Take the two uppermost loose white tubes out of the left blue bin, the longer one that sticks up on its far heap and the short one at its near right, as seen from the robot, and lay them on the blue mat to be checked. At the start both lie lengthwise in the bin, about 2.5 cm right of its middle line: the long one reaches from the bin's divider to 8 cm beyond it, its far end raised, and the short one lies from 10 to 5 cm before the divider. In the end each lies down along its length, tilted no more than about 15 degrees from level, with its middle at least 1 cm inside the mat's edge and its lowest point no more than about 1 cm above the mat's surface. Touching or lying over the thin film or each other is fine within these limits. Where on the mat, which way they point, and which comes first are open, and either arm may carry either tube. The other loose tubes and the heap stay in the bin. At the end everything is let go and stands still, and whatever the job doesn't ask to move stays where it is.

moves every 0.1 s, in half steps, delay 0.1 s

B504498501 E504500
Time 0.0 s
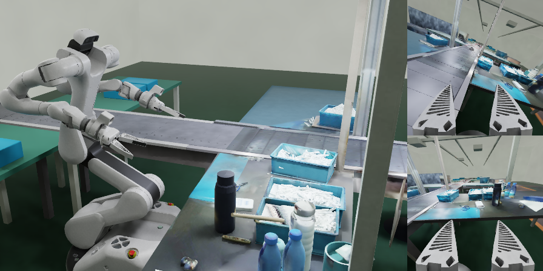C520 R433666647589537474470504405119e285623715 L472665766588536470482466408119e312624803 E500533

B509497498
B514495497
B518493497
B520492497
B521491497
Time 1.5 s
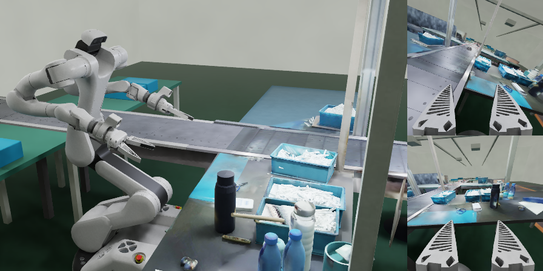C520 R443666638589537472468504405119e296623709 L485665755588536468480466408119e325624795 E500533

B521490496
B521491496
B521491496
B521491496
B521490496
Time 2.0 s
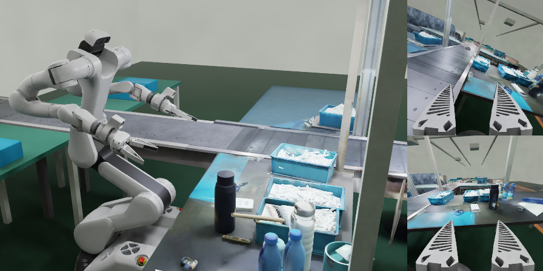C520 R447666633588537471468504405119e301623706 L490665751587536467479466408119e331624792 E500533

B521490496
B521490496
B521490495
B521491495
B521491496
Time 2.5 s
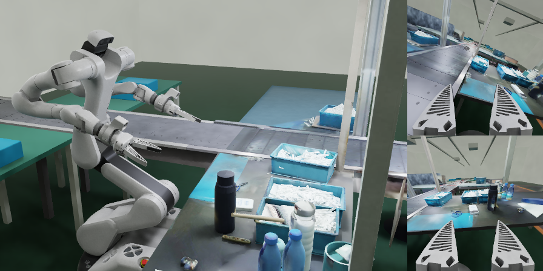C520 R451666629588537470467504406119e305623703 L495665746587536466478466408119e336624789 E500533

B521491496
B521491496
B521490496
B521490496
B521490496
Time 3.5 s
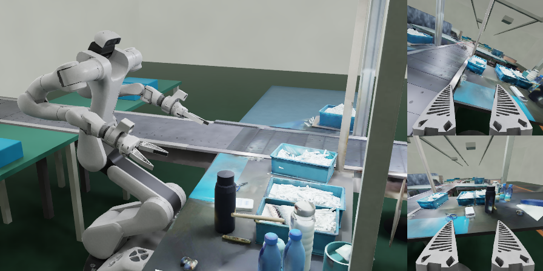C520 R458666620588537468465504407119e314623697 L505665736586536464476466409119e347624782 E500533

B521490496
B521490496
B521490495
B521490496
B521491496
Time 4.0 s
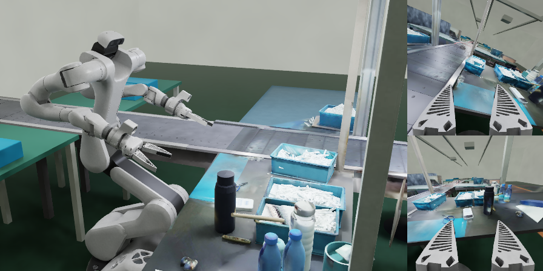C520 R462666615587537467464504407119e319623694 L510665731586536463475466409119e352624779 E500533

B521491496
B521491496
B521491496
B521490495
B521490495
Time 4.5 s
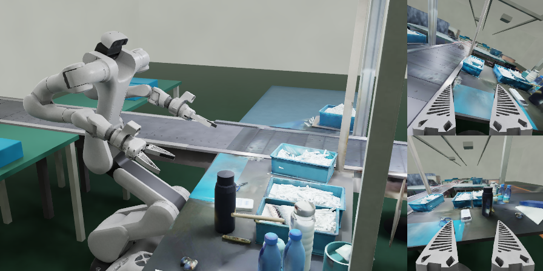C520 R465666611587537467463504407119e323623691 L514665726586536463474466409119e358624775 E500533

B521490495
B521490496
B521491496
B521491496
B521491496
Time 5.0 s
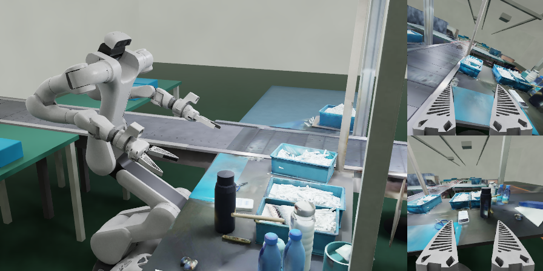C520 R469666606586537466462504408119e328623687 L519665721585536462473466410119e363624772 E500533

B521491496
B521490496
B521490496
B521490496
B521490496
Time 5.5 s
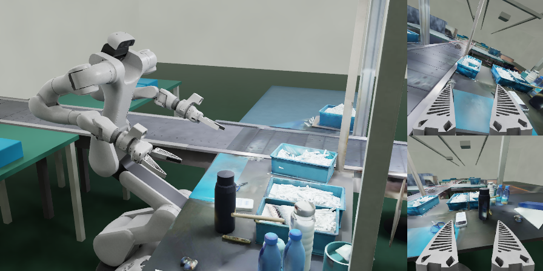C520 R473666602586537465461504408119e332623684 L524665715585536461473466410119e368624768 E500533

B521491496
B521491496
B521491496
B521491495
B521491495
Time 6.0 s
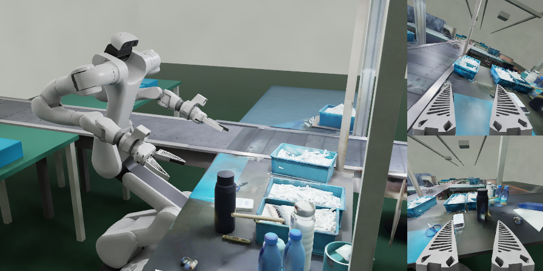C520 R476666597586537464460504408119e336623681 L528665710584536460472466410119e374624765 E500533

B521491496
B521490496
B521490496
B521490496
B521490496
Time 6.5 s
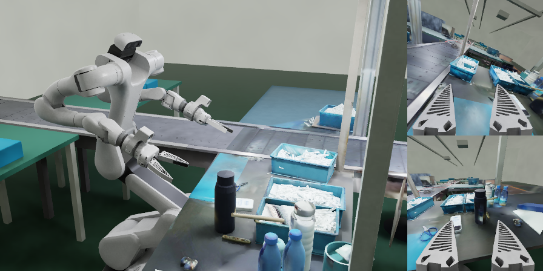C520 R479666592585537463459504409119e341623678 L533665705584536459471466411119e379624761 E500533

B521491496
B521491495
B521491495
B521491496
B521491496
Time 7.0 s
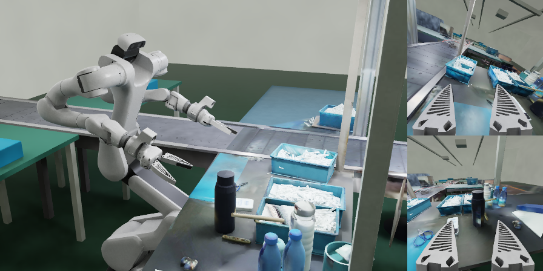C520 R483666587585537462458504409119e345623674 L538665700583536458470466411119e384624757 E500533

B521491496
B521491496
B521490496
B521490496
B521490496
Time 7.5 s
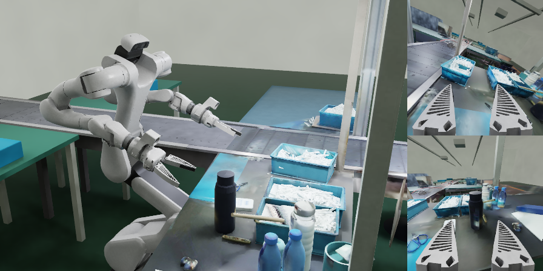C520 R486666583585537461457504410119e349623671 L542665694583536457469466411119e389624754 E500533

B522490496
B522491496
B522491495
B517493497
B512494498
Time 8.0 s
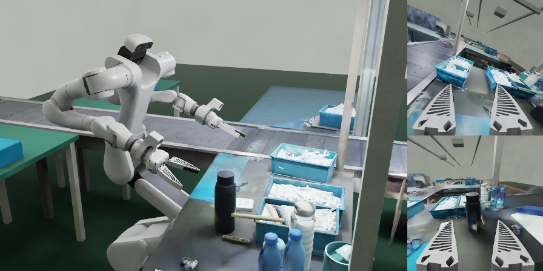C520 R490666578584537460456504410119e353623668 L547665689583536457468466411119e394624750 E500533

B507496499
B504497499
hold
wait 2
L529502496503504505492
L558504491505510509492
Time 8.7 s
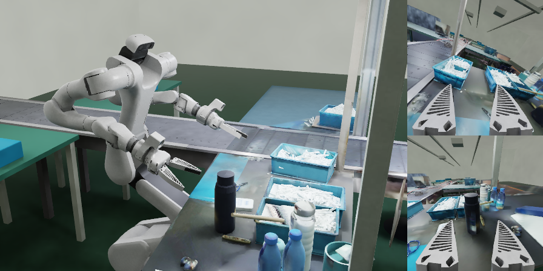C520 R491666576584537460456504410119e355623666 L549666688582537456468467411117e398627748 E500533

L557490480502510504500e602614511
L562486476502510504489e624608511
L568498484506512508489
L579492478506514508495
L559486479502510504500
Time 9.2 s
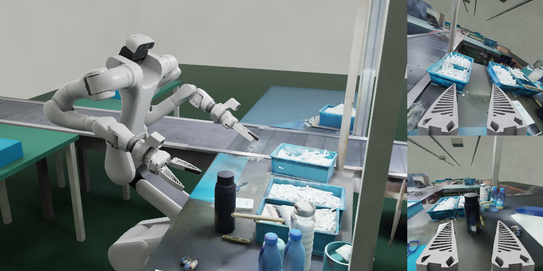C520 R491666576584537460456504410119e355623666 L563668686574547452464468413098e426652749 E500533

L559490484504508504488
L566502489506508508488
L582506494510510511494e671474597
L593502498513510512489e676462581
L594500499513510509489e662450559
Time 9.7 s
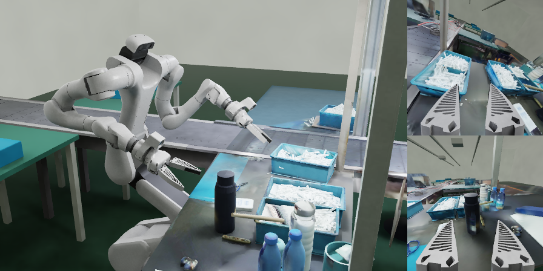C520 R491666576584537460456504410119e355623666 L577669681566554448459468415082e459656760 E500533

L582496499510508506495
L575496493509506509489
L576500491510508511489e617418537
L566496498510506506495e592414541
L569498503511504508489
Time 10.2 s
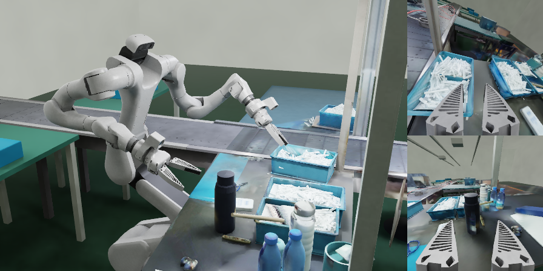C520 R491666576584537460456504410119e355623666 L595670679557564448455471415060e491642769 E500533

L570502491513506512489
L562492498510502506495e573418508
L563490500509502504489e572408504
L568502497513504509488
L580496499516502510482
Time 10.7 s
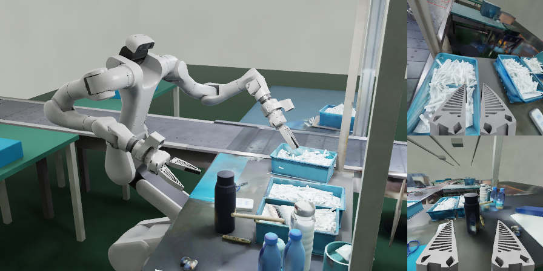C520 R491666576584537460456504410119e355623666 L607675676547575453453476415039e511623769 E500533

L580486493515502508489
L570490491515502508492e581418439
L561490487515504508500e573416436
L554476500510498502500
L538482492510500502500
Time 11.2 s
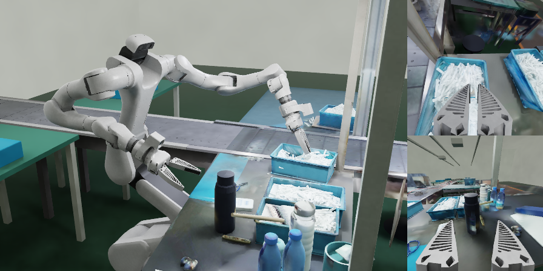C520 R491666576584537460456504410119e355623666 L622678676538585464453485413022e530606756 E500533

L526508489514502506500
L525502487512502505500e535442451
L526492489509500504500
L527492495508498503500
L516498492508500503500
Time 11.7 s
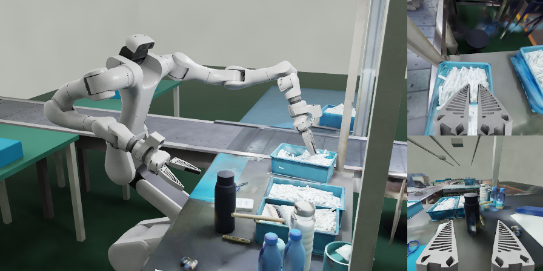C520 R491666576584537460456504410119e355623666 L627681675533591474453492412022e538596744 E500533

L512500492508502503500
L510500493507502501500
L508496494504500500500
L504504495505500502500e508468476
L504508498508500503500e509462469
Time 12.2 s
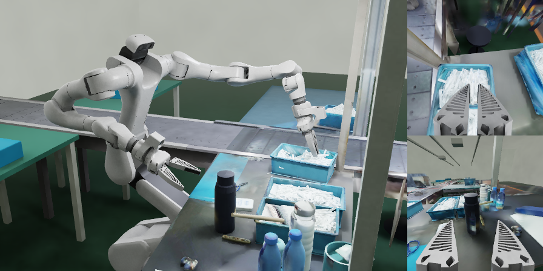C520 R491666576584537460456504410119e355623666 L628683674531593481452498412022e541590736 E500533

L514488493
L510490488500500500500
L503500492e503484485
L503500496
L506492495
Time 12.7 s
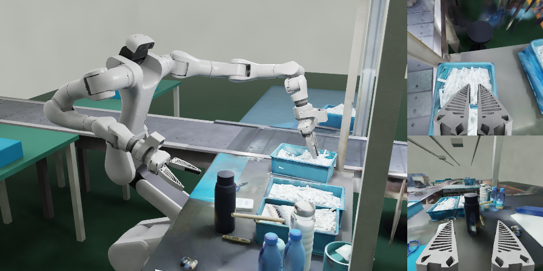C520 R491666576584537460456504410119e355623666 L629684674530594484452501413022e542585731 E500533

L503496496
hold
hold
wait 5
L504508500
L506516499500502500500
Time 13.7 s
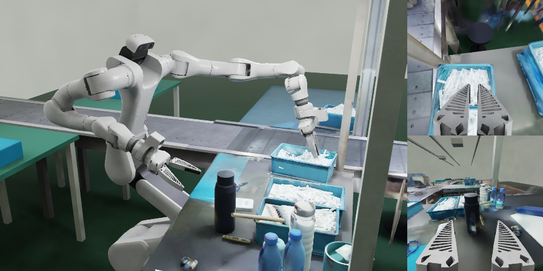C520 R491666576584537460456504410119e355623666 L630683673530594483452500412022e542584731 E500533

L507514501
L506508499
L506508499e501482488
L507510501e502480486
L516490496
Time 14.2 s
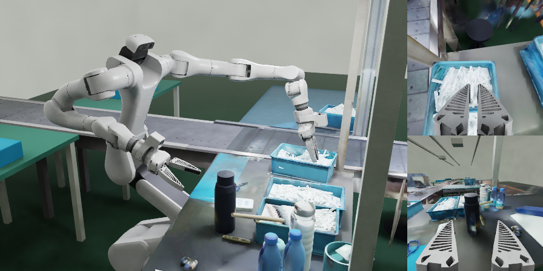C520 R491666576584537460456504410119e355623666 L630689674529594484451500413022e543583729 E500533

L510496497
L505506497
L506506499
L504504500
L505504502e502484490
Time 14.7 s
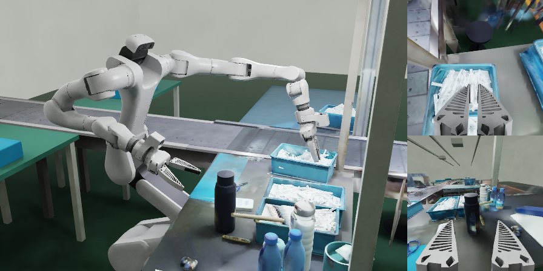C520 R491666576584537460456504410119e355623666 L631689673530594483451499413022e543582727 E500533

L504502503502500499495e500484491
L505492502500500500495
L503494501500500500492
L501498502502500499493
L501498502502500499495
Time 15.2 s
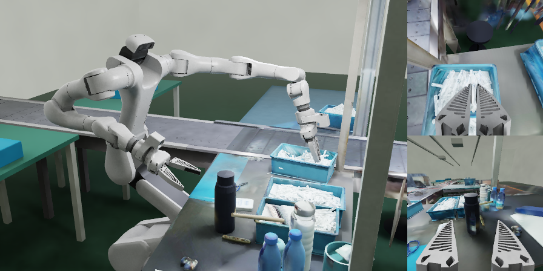C520 R491666576584537460456504410119e355623666 L632689673530594483451500413011e543580726 E500533

L500498500500500500495
L498500501500500500495
L498500501500500500495
hold
hold
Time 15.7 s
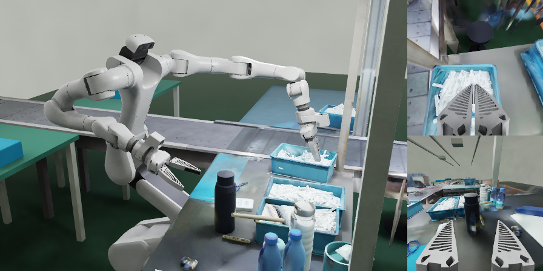C520 R491666576584537460456504410119e355623666 L632689673530594483451500413004e543580726 E500533

hold
L500500500500500500506
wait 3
L500486500
L500472500
L502448499
L504430498
L504450498
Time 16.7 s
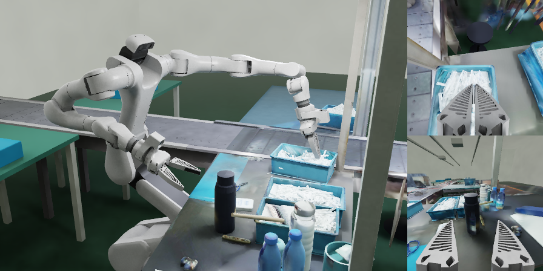C520 R491666576584537460456504410119e355623666 L631683673530594484451500413004e543578726 E500533

L504478500
hold
hold
hold
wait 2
L481500503
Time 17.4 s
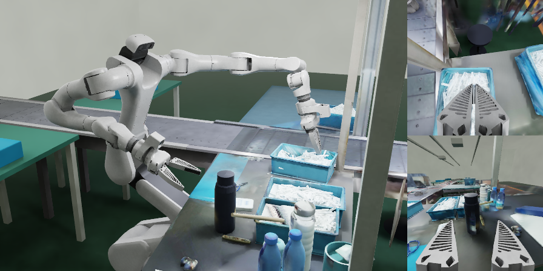C520 R491666576584537460456504410119e355623666 L632678673530594483451500413004e542576728 E500533

L462500506501500502500
L444506517503500505500e491506552
L432506521503500505500
L456498516
L455500516503498501500
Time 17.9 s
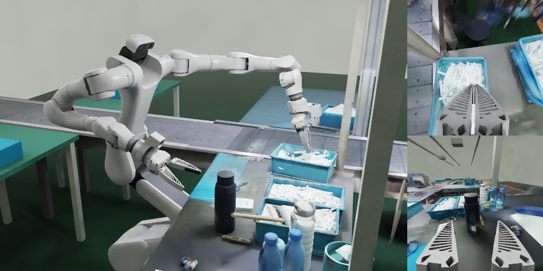C520 R491666576584537460456504410119e355623666 L620678674527595484450500413004e541577738 E500533

L440502515502496504500e485486541
L433504518503498505500e482480543
L445484515501496502500
L439488513
L436496515503498501500
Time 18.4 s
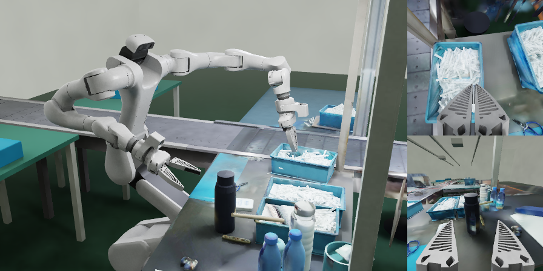C520 R491666576584537460456504410119e355623666 L603678677524596486451499413004e537574748 E500533

L435500517502498504500e480480535
L432498517503498505500e480476531
L443482507
L439488509501498502500
L433494514502496504500e478458523
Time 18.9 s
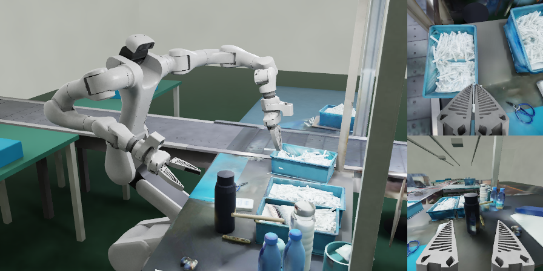C520 R490666576584537460456504410119e355623666 L585679681520597489452500412004e532571757 E500533

L445480506500496500500
L451474496497498499500
L443486502501498502500
L443490507
L451492500500498500500
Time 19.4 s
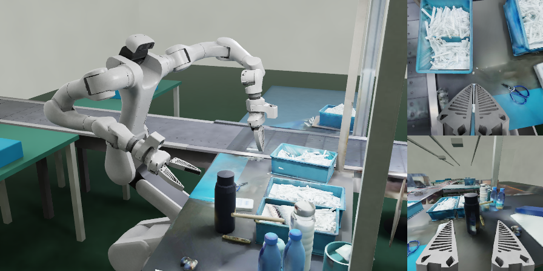C520 R490666576584537460456504410119e355623666 L566681686515599493453500412004e527563761 E500533

L447506502499498503500
L445516506502498504500
L445526508502500504500
L451532505502500504500
L449540510503498505500e505498493
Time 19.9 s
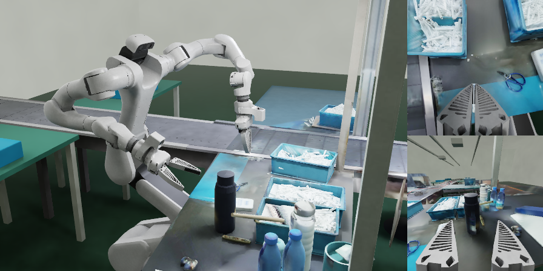C520 R490666576584537460456504410119e355623666 L551685687511599494453499412004e525561763 E500533

L454552512505498504500e511494483
L474548502503500501500
L474550502
L478538505
L486534503e514486470
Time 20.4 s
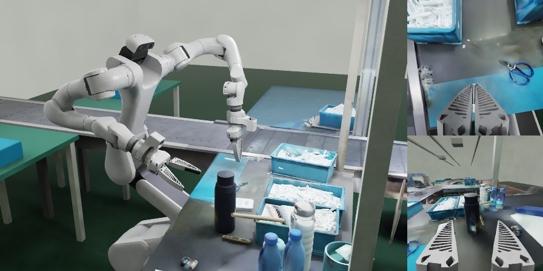C520 R490666576584537460456504410119e355623666 L541696689507600496454500411003e528562760 E500533

L495536503e517478462
L512524496
L510522497
L503522501
L503514501e507492483
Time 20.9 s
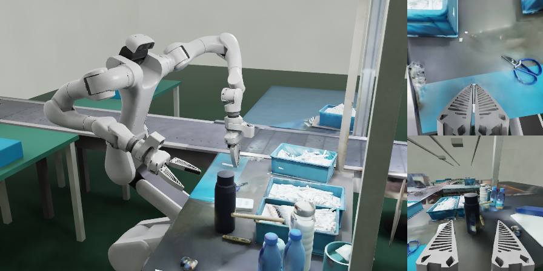C520 R490666576584537460456504410119e355623666 L539704689507600496454500411003e530560754 E500533

L504512500e506490481
L509510500
L506512499
L504514500
L504514500
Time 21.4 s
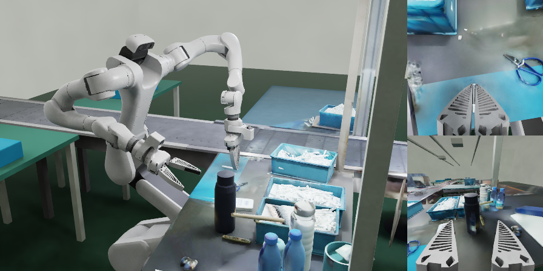C520 R490666576584537460456504410119e355623666 L539706689507600496454500411003e532560752 E500533

L506510499
L506504499
L506502499
L506500499
L506500499
L505500497
L505500497
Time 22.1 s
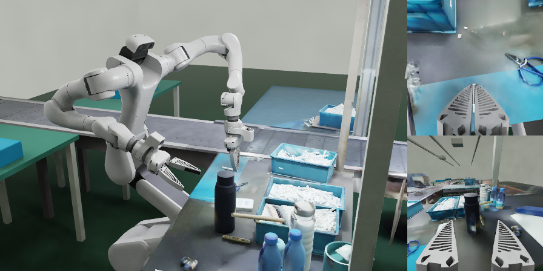C520 R490666576584537460456504410119e355623666 L539708689507600497454500411003e532561751 E500533

hold
hold
hold
hold
L500500500501500502522
L500500500501500502522
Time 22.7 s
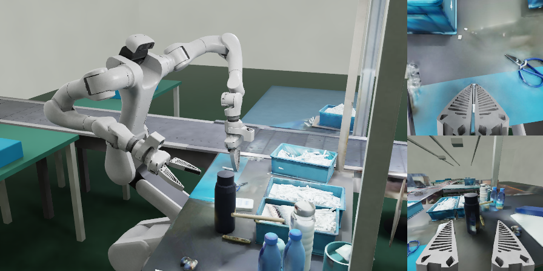C520 R490666576584537460456504410119e355623666 L540708689508600496454500411007e532561751 E500533

L495502503501500502514
L494502501
L495500503
hold
hold
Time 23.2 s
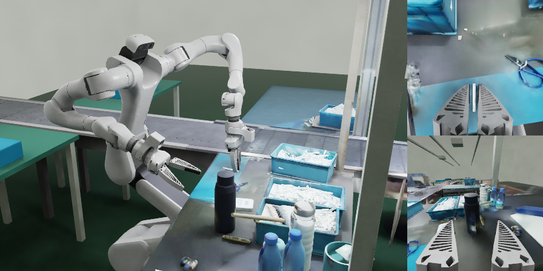C520 R490666576584537460456504410119e355623666 L540708689507600497454500411024e532560751 E500533

L500482500
L500464500
L513440500
L522424500
L548416498497500495500
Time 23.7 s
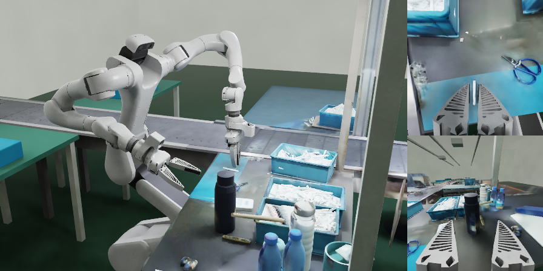C520 R490666576584537460456504410119e355623666 L540700689506600497454500411024e530557753 E500533

L569416499496498493500
L586426501496496493500e476456506
L598434502495496491500e483458493
L593452502498496492500
L581464501499496494500
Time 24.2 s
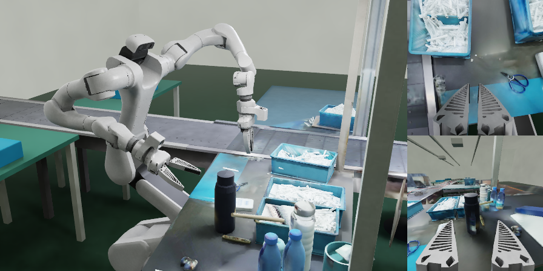C520 R490666576584537460456504410119e355623666 L557683690510599494456500410024e524548756 E500533

L568476501
L567486504498498496500
L572492504
L572496506501498497500
L573502507501498497500
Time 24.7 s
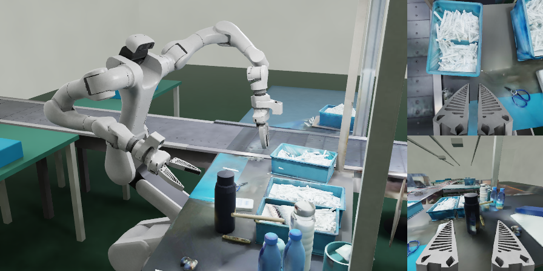C520 R491666576584537460456504410119e355623666 L575678689513599493458499409024e526545751 E500533

L575506507
L571506507501498497500
L564524506e525524469
L556538505501498497500
L540546509
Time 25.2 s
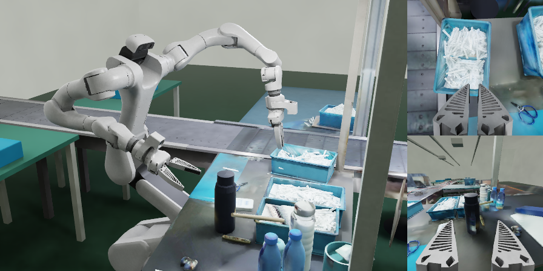C520 R491666576584537460456504410119e355623666 L592679689516598492460499408024e531548742 E500533

L530532505
L521528503
L514528502
L512526501
L512520501
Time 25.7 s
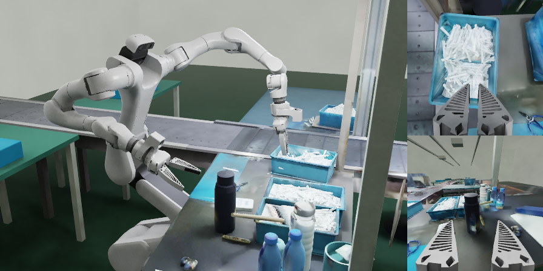C520 R491666576584537460456504410119e355623666 L597687690515599493460499408024e535553737 E500533

L511516499
L511510499
L509508500
L509508500
L511510499
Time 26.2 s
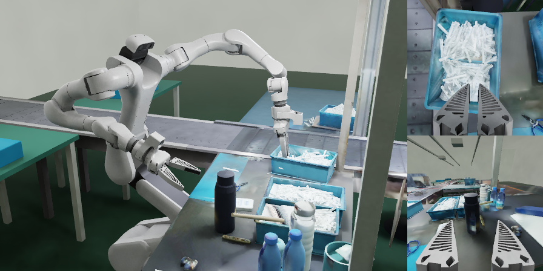C520 R491666576584537460456504410119e355623666 L598691690515599493460499408024e536555736 E500533

L511510499
L509508500
L506504499
L508500498
L507498501
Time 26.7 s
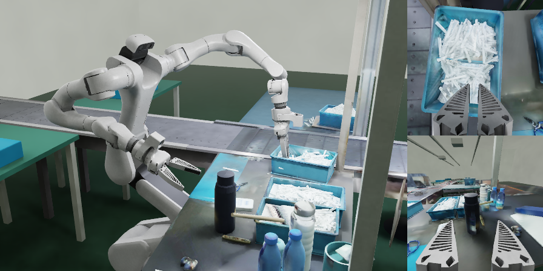C520 R491666576584537460456504410119e355623666 L598693690515599493460499408024e537556735 E500533

L507498501
L507498501
L504498500
L504500500
hold
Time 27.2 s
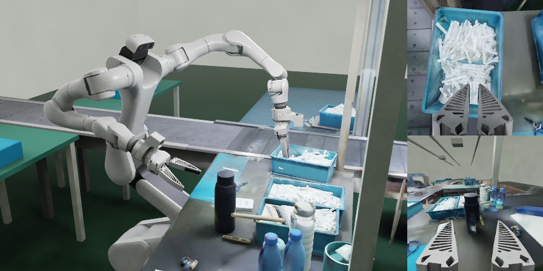C520 R491666576584537460456504410119e355623666 L599693690516598493460500408024e537556735 E500533

hold
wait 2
L501510497
L501518497
L499514498500498500500
L500512500
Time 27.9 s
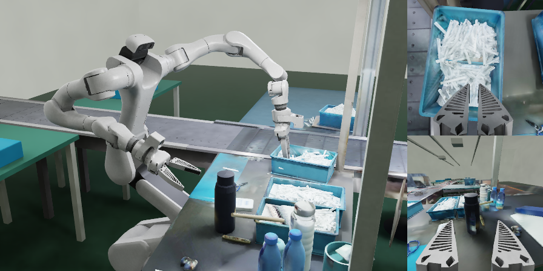C520 R491666576584537460456504410119e355623666 L600694689516598493460500408024e537557734 E500533

L499512498
L497514499
L499510498
L499510498
L502510499
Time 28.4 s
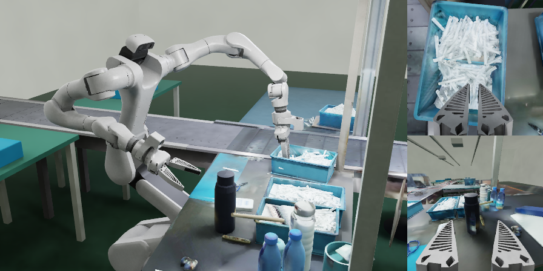C520 R491666576584537460456504410119e355623666 L600697689516598493461500408024e538558734 E500533

L502508499
L502506499
L500506500
L500504500500500500495
L500502500500500500495
